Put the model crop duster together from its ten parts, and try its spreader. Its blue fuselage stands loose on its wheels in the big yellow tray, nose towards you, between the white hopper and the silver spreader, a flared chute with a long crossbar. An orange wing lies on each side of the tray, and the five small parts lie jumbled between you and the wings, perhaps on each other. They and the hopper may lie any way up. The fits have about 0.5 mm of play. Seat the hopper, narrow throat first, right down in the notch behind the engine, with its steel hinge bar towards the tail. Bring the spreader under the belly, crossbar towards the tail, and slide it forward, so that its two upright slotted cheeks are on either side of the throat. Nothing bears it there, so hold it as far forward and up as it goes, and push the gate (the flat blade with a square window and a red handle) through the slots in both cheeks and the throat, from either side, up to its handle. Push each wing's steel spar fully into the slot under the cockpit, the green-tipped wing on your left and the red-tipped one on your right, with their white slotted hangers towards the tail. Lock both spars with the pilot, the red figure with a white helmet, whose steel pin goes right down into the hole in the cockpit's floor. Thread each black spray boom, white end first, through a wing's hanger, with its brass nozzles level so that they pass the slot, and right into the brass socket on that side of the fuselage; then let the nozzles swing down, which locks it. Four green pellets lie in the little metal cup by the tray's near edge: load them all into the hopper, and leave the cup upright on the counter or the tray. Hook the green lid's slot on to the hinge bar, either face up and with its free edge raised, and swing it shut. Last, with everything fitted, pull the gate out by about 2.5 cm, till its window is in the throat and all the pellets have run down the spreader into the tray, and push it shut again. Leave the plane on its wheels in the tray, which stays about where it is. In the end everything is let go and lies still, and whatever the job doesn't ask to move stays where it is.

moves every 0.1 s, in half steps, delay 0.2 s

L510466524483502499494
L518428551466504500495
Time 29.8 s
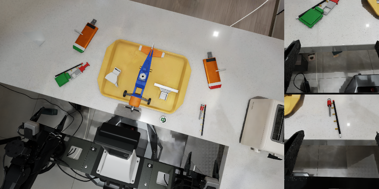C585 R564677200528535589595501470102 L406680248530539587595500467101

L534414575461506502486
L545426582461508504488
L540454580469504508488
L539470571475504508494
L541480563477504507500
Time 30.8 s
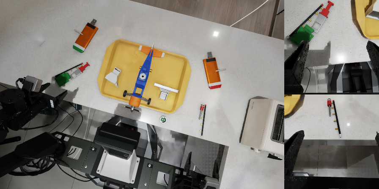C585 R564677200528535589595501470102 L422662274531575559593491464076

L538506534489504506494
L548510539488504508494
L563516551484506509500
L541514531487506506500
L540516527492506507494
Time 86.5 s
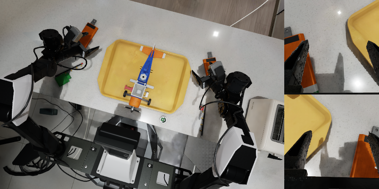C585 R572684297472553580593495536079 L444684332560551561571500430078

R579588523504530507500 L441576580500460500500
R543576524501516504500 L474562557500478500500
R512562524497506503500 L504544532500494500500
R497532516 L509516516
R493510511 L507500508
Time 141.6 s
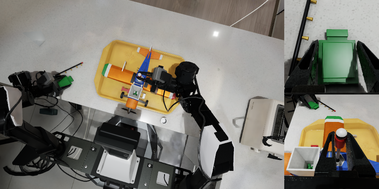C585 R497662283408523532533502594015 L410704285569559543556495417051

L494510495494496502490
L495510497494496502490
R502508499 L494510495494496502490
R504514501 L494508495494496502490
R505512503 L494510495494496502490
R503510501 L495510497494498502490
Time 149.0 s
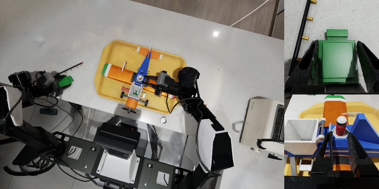C585 R502675281408525532533503594020 L410703285569559542556495417051

R501488502 L494510495
R501494502 L494510495
L494510495
L494510495
L494510495
L494510495
R517496493 L494510495
R534492487497502499500 L494510495
R562490472476518484500 L494510495
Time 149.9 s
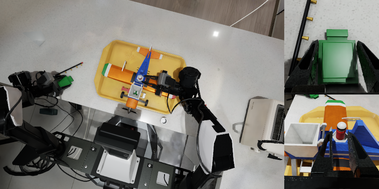C585 R503672281408522531532501595020 L410703285569559542556495417051

R582492455457534472500 L494510495
R589484444454538468500 L494510495
R589480442459538469500 L494510495
R589494442456538468500 L494510495
R586504441454536468500 L494510495
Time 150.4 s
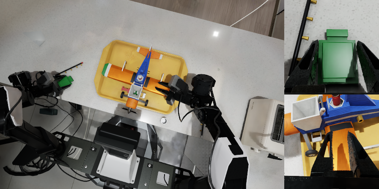C585 R522674271425553540558521579020 L410703285569559542556495417051

R585512444454536468500 L494510495
R586518446454538468500 L494510495
R585524444452538469500 L494510495
R585526444450536468500 L494510495
R585530444450536468500 L494510495
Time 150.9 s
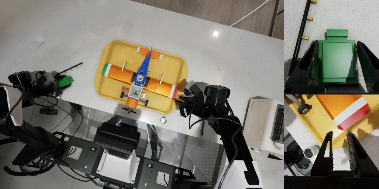C585 R543679256458586529586528543020 L410703285569559542556495417051

R584534446450536470500 L494510495
R583544444449536470500 L494510495
R583550444448538468500 L494510495
R583562444448536468500 L494510495
R581572445449536470500 L494510495
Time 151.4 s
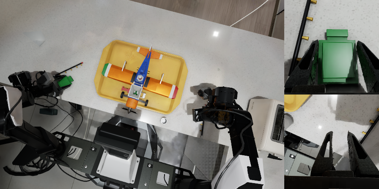C585 R565686242490599497599510502020 L410703285569559542556495417051

R551566461465522484500 L494510495
R518556477482506495500 L494510495
R503532489494502500500 L494510495
R500514494 L494510495
R501504497 L494510495
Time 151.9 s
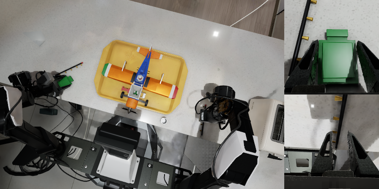C585 R575698234501597475599495485020 L410703285569559542556495417051

L494510495
L494510495
L494510495
L494510495
L494510495
L494510495
L494510495
L494510495
L494510495
L494510495
R499512492502500506500 L496464501497498503490
R498526486502500512500 L497418505
R499534484499502509500 L523406545499498509490
R500538487 L546414586501500516490
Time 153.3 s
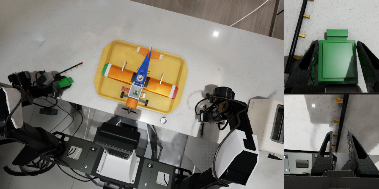C585 R575701233497597476599499485020 L410700282568562538557486419051

R498526492 L570420587500504513490
R498514492 L577416578502502508490
R498514494 L592434565494496508490
R498514494 L607452552483488507490
R496514495 L622466533477486505490
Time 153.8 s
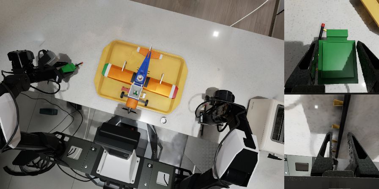C585 R576704232497597477599500484020 L423685300557574536565487425051

R496514495 L626472519477484505490
R498514494 L629464503483484505490
R498514494 L628456493487484506490
R498514494 L624446480495484504490
R498514494 L620442474499482503490
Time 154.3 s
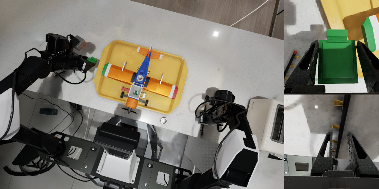C585 R576704232497597477599500484020 L451680302542586528581478446051

R498514494 L611434460503482497490
R498514494 L606428456507482496490
R498514494 L596440440508484498490
R496514495 L593452430510488499490
R498514494 L585486416508494506490
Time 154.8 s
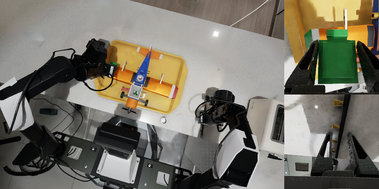C585 R576704232497597477599500484020 L474669292530588536592483464051

R498514494 L580506409507498508490
R498514494 L574512403509500510490
R498514494 L570506402513500508490
R498514494 L543502438509502501490
R498514494 L519502475
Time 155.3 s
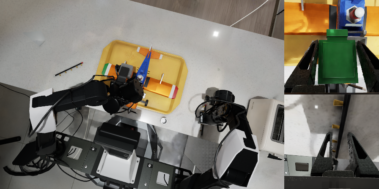C585 R576704232497597477599500484020 L491670270518587546595496470051

R498514494 L502500514
R498514494 L503502524499498496490
R498514494497500503480 L502500520
R498514494497500503480 L502494512
R498514494494500502493 L502490508
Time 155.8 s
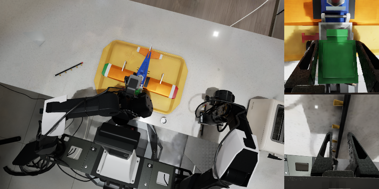C585 R575704232496597478599500484007 L494674268518587546594498467051

R498514494 L502490508
R498514494 L502490508
R498514494 L502490508
R498514494 L502492506
R498514494 L502494506
R498514494 L501496504
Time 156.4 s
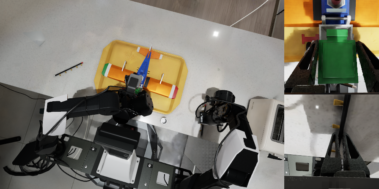C585 R575704232496597478599501484005 L495674268519587546594497467051

R498514494 L501496502
R498514494
R498514494
R498514494
R498514494
R498514494
R498514494
R498514494
R498514494
R498514494
R499492496496502501496 L499500503
R499470498498506501496 L499500504
R503460524510536493496 L501502510
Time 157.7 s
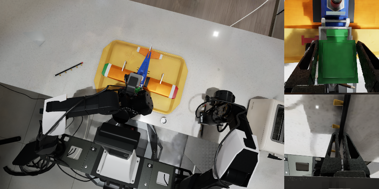C585 R575704232496597477599501484005 L495673269519587546595496468051

R509458554523566486496 L504504513
R511464560525576488496 L504506511
R510474558522578491496 L502508508
R508488550518580496496 L504508505
R506496546513582500496 L504508505
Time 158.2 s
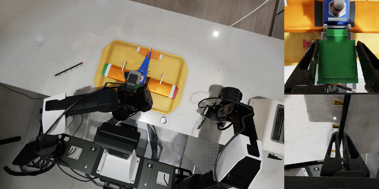C585 R577697241494599491574499433005 L495672271520587546595495468051

R509498541509582503496 L504508505
R508498544510580505496 L505508509
R510498543511582507496 L504508511
R510496543509582510496 L504510511
R510500537506582513496 L503508510
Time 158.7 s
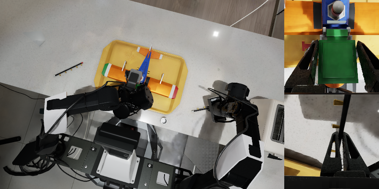C585 R578696251491599507505508400005 L496673272520587545594495467051

R509504535505582515496 L502504506
R507524523498582520496
R506542513493580523496
R504548505492546515496
R499548498494514506496
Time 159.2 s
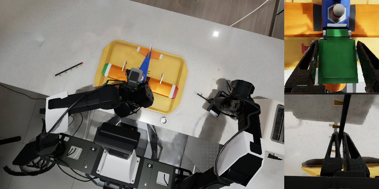C585 R580698259486597519432504427005 L496674273520587545594495468051

R497528499
R497512499
hold
hold
hold
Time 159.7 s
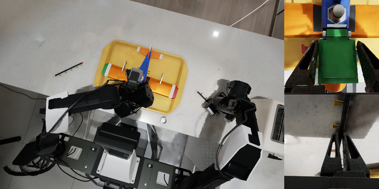C585 R580704259484597517427501431005 L496674273520587546595495468051

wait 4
R497502499500500500514
R497502499500500500512
R503480497501496497508 L499498498513500496507
R505460494501494497500 L499498498525500492500
R506454505518464496500 L496500493526500490500
R509454516534434494500 L494502494526502490500
R511460515538428488500 L494500494515502493500
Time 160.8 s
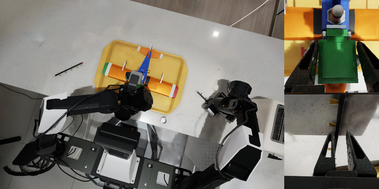C585 R580700259480596520443505418016 L497675274524577559594496467051

R509464516539428485500 L494498494
R507476508538426486500 L497500497
R508486504535426485500
R508494499534428483500
R506498498536428482500
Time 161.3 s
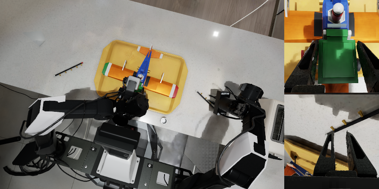C585 R581695262472590533505536407016 L496675274525574563594496467051

R507498496538430482500
R507496496540432479500
R509496495543434476500
R507494496545434475500
R509492495547436475505
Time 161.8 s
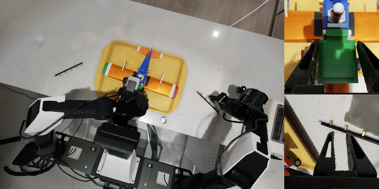C585 R581696261462583542566556450016 L496675273526574562594496467051

R510490497548438472505
R511492494549440470500
R508492493549440470500
R508502487549442470500
R507514483551444469500
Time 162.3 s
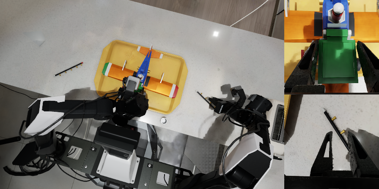C585 R582695260453573551588541523021 L496675273526574562594496467051

R507522475551446469500
R506524473552448471500
R505514484529472485500
R507510489
R506504494
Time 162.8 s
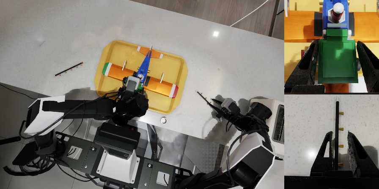C585 R583698257445562556571499571021 L496675273526574562594496467051

R505500496
R505500496
R505500496
R506498498
R504498499
hold
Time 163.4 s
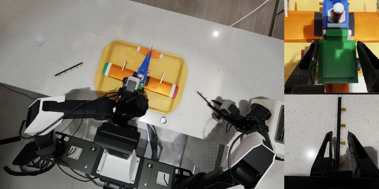C585 R583699256445562556571500570021 L496675273526574562594496467051

hold
hold
L500500500500500500514
L500500500500500500509
hold
L502504499
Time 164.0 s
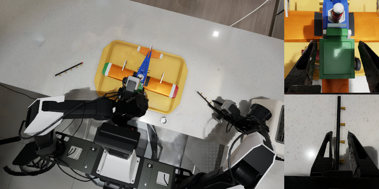C585 R583699256445562556572500570021 L496674273526574562594495466061

L502504499
hold
R494510502 L501488496497500503500
R491518505501500502500 L500476494492500502500
R487520504 L505468496494500500500
R487518504499498504500 L506474498
R489520504 L505488496
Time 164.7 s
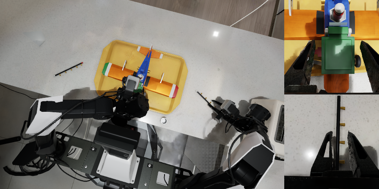C585 R582700257445561557572499570021 L495670273524576560594496467060

R491522505 L503498497
R489522506
R491522505
R491520505
R489518504
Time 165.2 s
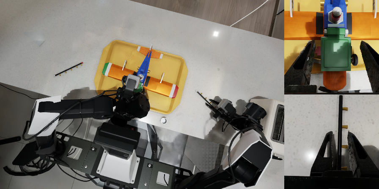C585 R582703258445561557572500570021 L495669272524576560594496467060

R492518501497498499480
R491518499496498499480
R493518498494500500492
R493518498
R493518498
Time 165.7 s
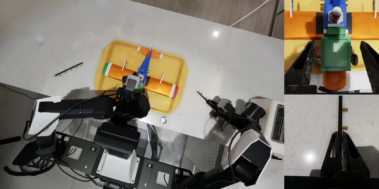C585 R581703258445560558572499570005 L496670272524576560594496467060

R493518498
R495516497
R494516495
R495516497
R495516497
R495516497
R495516497
R495516497
R495516497
R495516497
R495516497
R495516497
R495516497
R495516497
R494470500497498499496 L472492543492476488495
R492424502499496498496 L443484583484452476495
R464418524506484498496 L418476606483442474492
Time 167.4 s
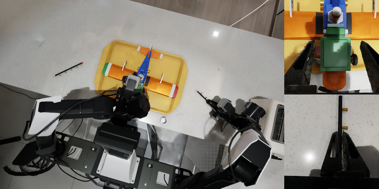C585 R581703258445561557572500570005 L495670273524577559596492472058

R440428550515472493496 L413472601485442473494
R417452556515466495496 L408498586483440478491
R414464554514466498496 L404524575481438485494
R416466552512466498496 L399540564478438490491
R416468554512466498496 L396546556477436493493
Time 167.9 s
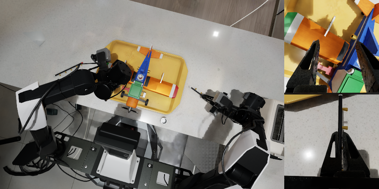C585 R568691266437561548557494582005 L475669295511583554592470527046

R416470552512466498496 L387542548477432493490
R415472550512466498496 L386540543479430492494
R439492534508478499496 L380534532481426493491
R462514520503490503496 L378528526483422493493
R474512510 L376524514484420495490
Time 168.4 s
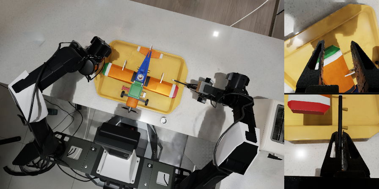C585 R550685277428559536534484593005 L448679306492593536554473580032

R473500508503498501496 L376522506482418495494
R477492505 L383538489477422501500
R486488502 L390552478473424507500
R492488502 L399560465470428510500
R492488502 L403562458468430510500
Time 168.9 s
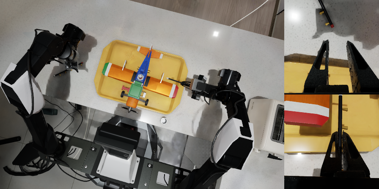C585 R547688278428560535533485593005 L421687305479597509486488598023

R492488502 L436550470481458506500
R492490501 L466538486493486504500
R494492502 L490518495
R498494501 L495502497
L497498499
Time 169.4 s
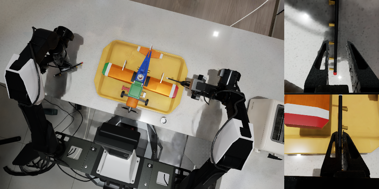C585 R547687279428559536533484593005 L408699300475596487457500590023

hold
hold
hold
hold
hold
hold
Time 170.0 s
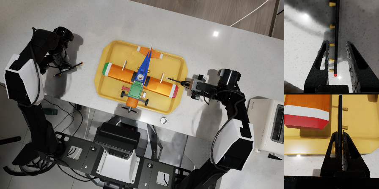C585 R547687279427559536533484593005 L408698299475596488456500590023

R499502503 L497512499499500498500
R497506505 L495524497501502496500
R493506504 L492534496
R490502503 L494534494
R492502502 L496526495
R492502502 L497512497
R490502503 L497506499
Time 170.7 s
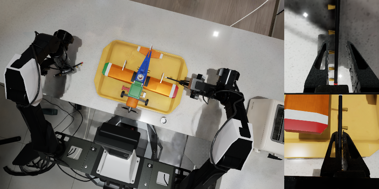C585 R545686279427558536532484593005 L407705299477597489457500590023

R490502503 L497504499
R494502502 L499504498
R496502501 L499504498
R494502502 L499504498
R489500504 L499504498
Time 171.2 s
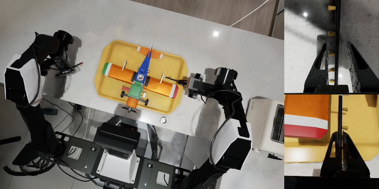C585 R543686280427559536533484593005 L407705299477597489457500590023

R487500504 L499504498
R483500505 L499504498
R485498505 L499504498
R490498503 L499504498498500501477
R496498501 L499504498498500501477
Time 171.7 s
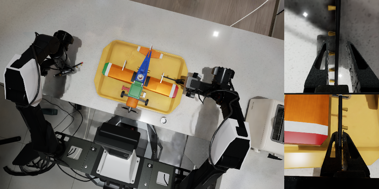C585 R541687281427559536533484593005 L407705299477597489457500590023

L501504502500500500490
L499502503501500502495
L501502502500500500495
L501502502500500500495
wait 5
R487500504 L501480504502502499495
R473500508 L502460506502504499495
R466502511 L514452519503540489495
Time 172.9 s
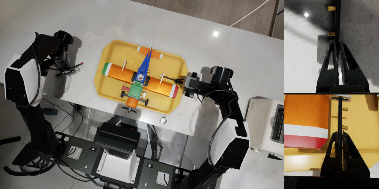C585 R539687281428559536533484593005 L407704298477597488457502590005

R466504511498500501496 L525452534503574478495
R468504510 L531454538507580477495
R466504511 L530458536510580478495
R479506507 L529470531506584479495
R490506503 L527482525503586482495
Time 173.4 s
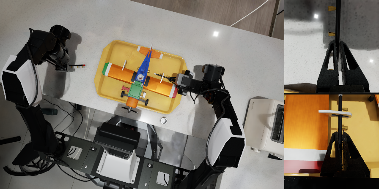C585 R531687284428559536534485593005 L412698304487599497516506599005

R498506501 L524486522506584486495
R500504500 L524488522506584487495
R499506498 L523486520507586489495
R500506500 L523486520509586489495
R500504500 L524486522513586489495
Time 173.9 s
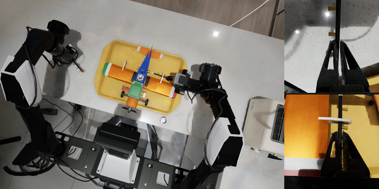C585 R530687284427559536533485593005 L418697310500600502584499554005

L524484522514586491495
L523482520516586491495
L523482520518586492495
L521482521521584493495
L521482521522586495495
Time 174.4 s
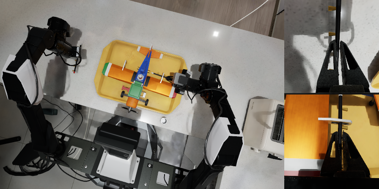C585 R530687284427559535533485593005 L424697314512599507596490474005

L520494517520586496495
L519506513518586496495
L517518507516586497495
L516524505516586497495
L509524503510550497495
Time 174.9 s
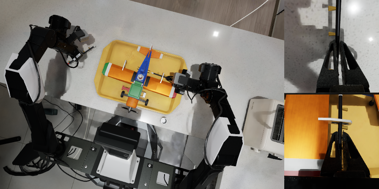C585 R530687284427559535533485593005 L429700317522597507545496411005

L504524501503514497495
L502508499
hold
hold
hold
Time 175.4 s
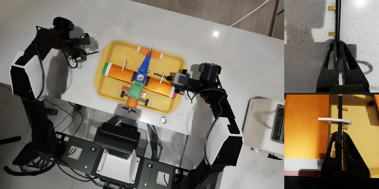C585 R530687284427559535533485593005 L430705318525597506523500403005

L501498497502500499514
L501498497502500499512
R494500502 L495478497501500497508
R489500504 L489458499503500495500
R483498505 L482454497509498474500
R481498506 L480456502516498453500
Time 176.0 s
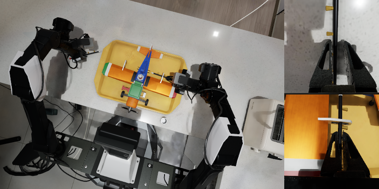C585 R530687285427559535533485593005 L430704317527596504523498403016

R482498508 L465466496515496449500
R482498508 L465474496514496451500
R487498504 L469480495512496452506
R492498502 L471484495511496450506
R497496503 L491500497507496468500
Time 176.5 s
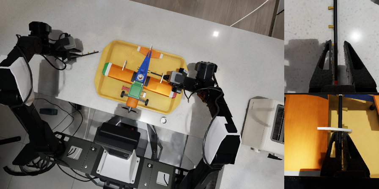C585 R526687286427559535533486593005 L426697317567572514522498403018

R497496503 L509516501503496489500
R496498501 L516508499
L510496497
L504490501
L503488501
